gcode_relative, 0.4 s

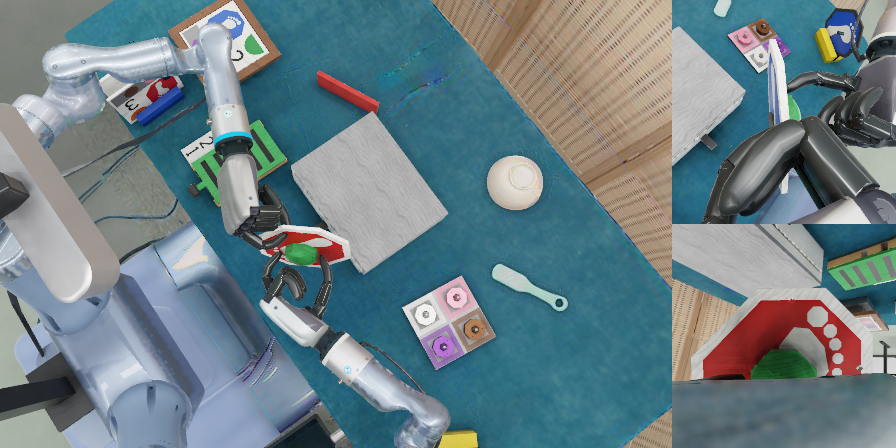R 316 -39 287, 61 62 -50, -75 65 -12, 61, tips -26 82 130, -41 130 149, -39 76 93, -50 75 74, -64 75 60. L 321 -1 330, 20 -67 -72, -72 -60 36, 6, tips 8 98 112, 33 102 143, 30 71 85, 43 79 70, 57 75 56. Camera 304 -154 1217, 10 14 -99, 82 -58 0

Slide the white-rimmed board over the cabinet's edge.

T1 G91 G1 X-2.8 Y-3.6 Z1.0 A0.1 B-0.1 C-0.1 S67.3
T2 G91 G1 X-0.9 Y-0.1 Z0.0 A0.0 B0.0 C0.0 S0.0
